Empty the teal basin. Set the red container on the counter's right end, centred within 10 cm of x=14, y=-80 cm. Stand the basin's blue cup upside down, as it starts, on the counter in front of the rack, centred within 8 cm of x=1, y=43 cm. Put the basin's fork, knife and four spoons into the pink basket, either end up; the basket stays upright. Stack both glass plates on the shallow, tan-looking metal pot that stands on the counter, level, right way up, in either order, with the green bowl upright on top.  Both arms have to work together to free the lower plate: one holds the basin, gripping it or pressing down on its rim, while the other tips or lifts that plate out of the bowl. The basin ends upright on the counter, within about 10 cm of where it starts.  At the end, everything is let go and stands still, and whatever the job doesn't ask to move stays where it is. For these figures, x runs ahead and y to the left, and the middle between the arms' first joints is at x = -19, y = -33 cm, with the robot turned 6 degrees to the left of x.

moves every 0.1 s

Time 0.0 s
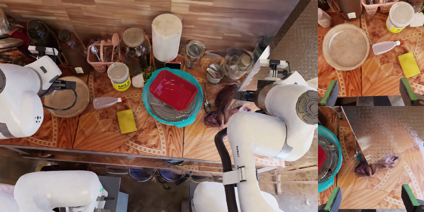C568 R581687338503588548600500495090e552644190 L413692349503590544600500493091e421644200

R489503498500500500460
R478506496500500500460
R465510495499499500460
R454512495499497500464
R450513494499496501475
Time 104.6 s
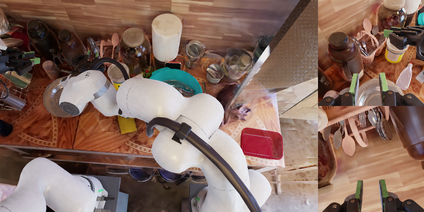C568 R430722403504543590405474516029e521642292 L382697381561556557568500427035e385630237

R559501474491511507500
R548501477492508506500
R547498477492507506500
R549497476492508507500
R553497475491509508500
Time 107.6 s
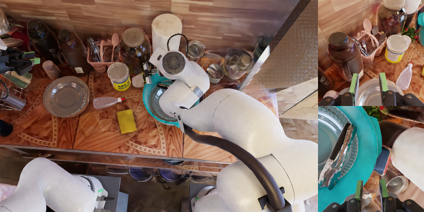C568 R516728386505589545477457588029e556619262 L382697381561556557568500427035e385630237

R515525486486513517500
R513527487486513517500
R512527488487512517500
R510526488487511515500
R507522488489508512500
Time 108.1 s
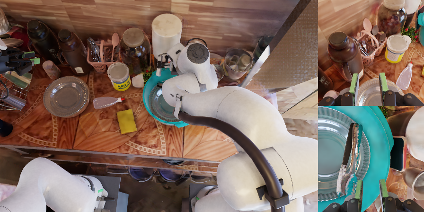C568 R524736384492595530507470595029e557619265 L382697381561556557568500427035e385630237

R504519488490506510500
R501516488491504508500
R499514489492503508500
R499513490492502507500
R498511491493501506500
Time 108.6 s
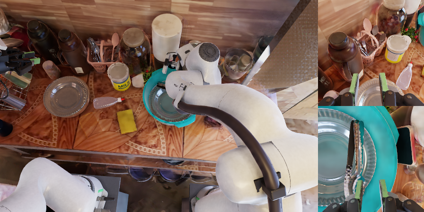C568 R528740383485596525520478596029e557620268 L382697381561556557568500427035e385630237

R498511491493500506500
R498510492493500506500
R497509493494500506500
R495507494495498504500
R494505494496497503500
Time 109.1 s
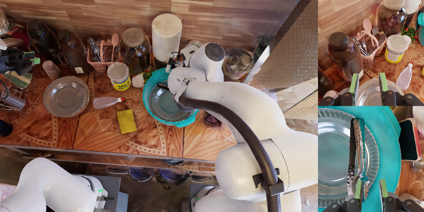C568 R529742382482596522525483595029e557620269 L382697381561556557568500427035e385630237

R493504494496496502500
R493503494496496502500
R493503494496496502500
R494503496497497502500
R496502498
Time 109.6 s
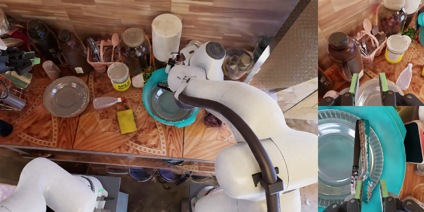C568 R528743381480596519523486596029e557620269 L382697381561556557568500427035e385630237

R497502499
R498501499
hold
hold
hold
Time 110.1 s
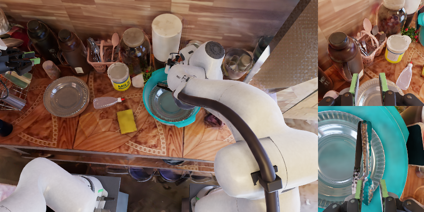C568 R527743380479596518522487597029e557620270 L382697381561556557568500427035e385630237

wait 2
R499511501502501499500
R497522502503502499500
R495533503503502499500
R495539503504502498500
R496536503504501498500
R497531504503501498500
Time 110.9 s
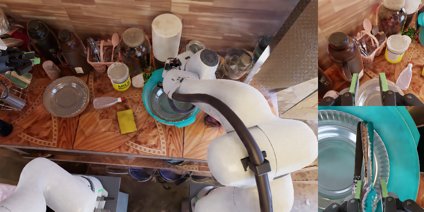C568 R525754381480596520524486596029e553622276 L382697381561556557568500427035e385630237

R497524504503501499500
R498518505503500499500
R498514506503500499500
R499509506503500499500
R500508506503500499500
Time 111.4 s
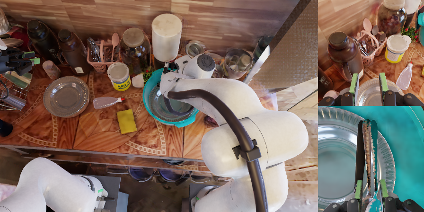C568 R524760381480596520525485596029e551624281 L382697381561556557568500427035e385630237

R501508505503500499500
R501509503
R501510502
R502508502
R502505503
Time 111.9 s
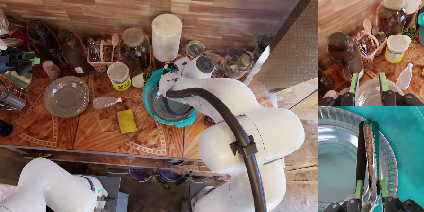C568 R523762381480596520525485596029e550625283 L382697381561556557568500427035e385630237

R503504503
R503504503
R503504503
R503504503
R503504502
R503504500
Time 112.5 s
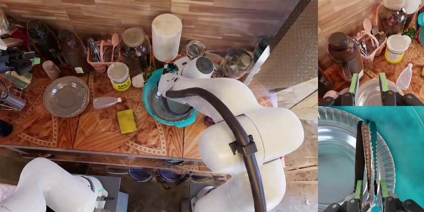C568 R523762382480595522525483595029e550626283 L382697381561556557568500427035e385630237

R503504499
R502504498
R502504498
R502504498
R502504498
R502504498
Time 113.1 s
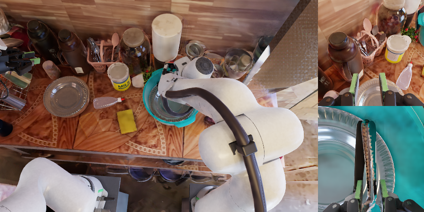C568 R523762382480595523525482595029e550626283 L382697381561556557568500427035e385630237

R502504498499500499470
R502504498499500499470
R502504498499500499474
R502504498499500499485
R502503498499500499492
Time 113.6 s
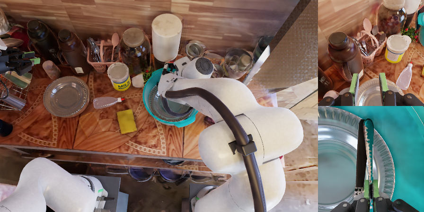C568 R523763382480595523524482595008e550626283 L382697381561556557568500427035e385630237

R502503497499500499492
R502503497499500499492
R502503497
R502503497
R502503497
R502503497
R502503497
R502503497
R503494496
R504485494
R504472493
R504459492
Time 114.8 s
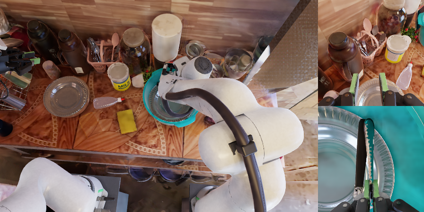C568 R524762382482596523524482595008e550626283 L382697381561556557568500427035e385630237

R502440493500499500492
R499425494502499499492
R492416497505494494492
R485413498508491490492
R479426499510488486492
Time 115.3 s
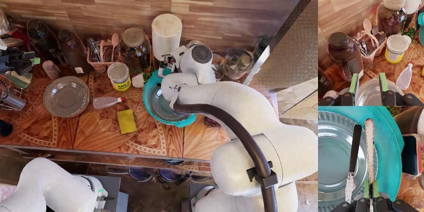C568 R524744384487596525516477596008e555621272 L382697381561556557568500427035e385630237

R477441501511487485492
R476456502511487484492
R477466505511487483492
R478469507512487482492
R479468510512487482492
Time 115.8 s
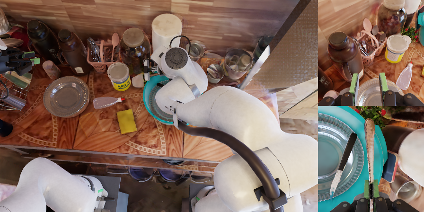C568 R513731385502592540487461591008e555619265 L382697381561556557568500427035e385630237

R480467512513488482492
R481467513513488482492
R481468515514488481492
R481468516514488481492
R480469517514489481492
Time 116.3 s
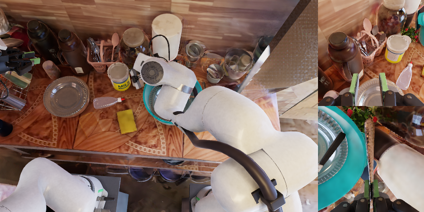C568 R504726388512582555458453578008e553620266 L382697381561556557568500427035e385630237

R479469519514489481492
R476469520515489481492
R472470521515488482492
R467472523516488482492
R464474525516488482492
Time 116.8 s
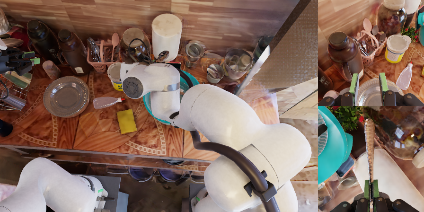C568 R495722391516571569435455562008e550621268 L382697381561556557568500427035e385630237

R460476527516489482492
R457478528516489482492
R468478524513493488492
R466479525513493489492
R465479526514492488492
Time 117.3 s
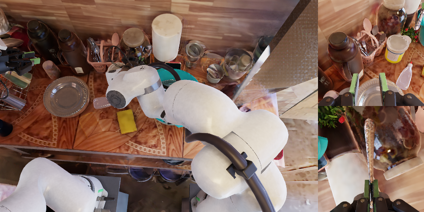C568 R480722397516556581416464542008e543624277 L382697381561556557568500427035e385630237

R470477524513493490492
R465479524514493490492
R461479525515491489492
R467477523513493491492
R463478524514493490492
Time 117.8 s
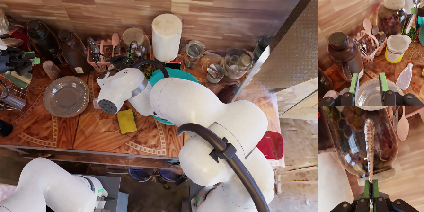C568 R468723402512545589407474526008e536629283 L382697381561556557568500427035e385630237

R460477525515491488492
R466476523513493490492
R463477524513492489492
R462475524514492488492
R465474523513492489492
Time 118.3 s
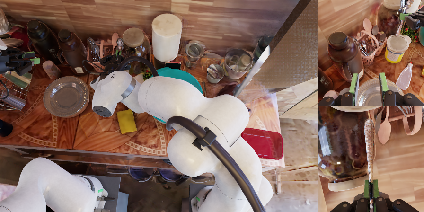C568 R455725407505533594402486510008e530635289 L382697381561556557568500427035e385630237

R468474522512493491492
R472474521512494492492
R476472519511495493492
R479472517510496495492
R482471515510497496492
